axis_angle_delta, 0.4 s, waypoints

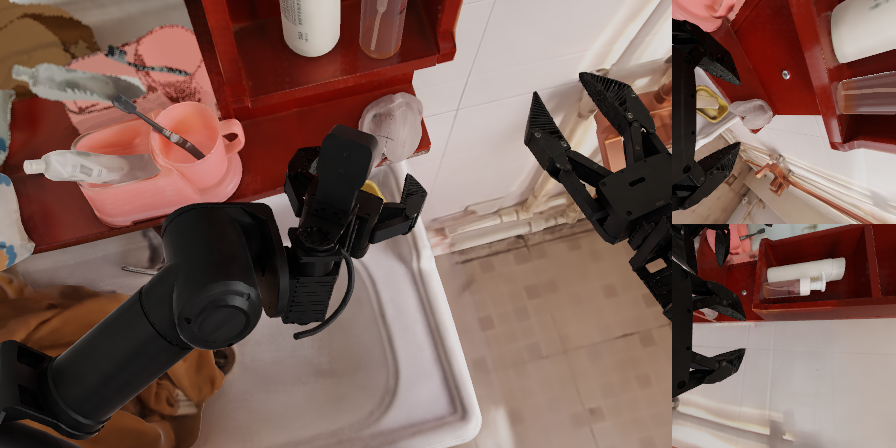R 468 -290 229, 97 18 -14, 18 -98 0, 52. L 505 -112 69, 66 -46 -60, -57 -82 0, 95. Camera 166 17 902, 30 -8 -95, -24 -97 0

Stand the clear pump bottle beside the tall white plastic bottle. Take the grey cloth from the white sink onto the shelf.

done
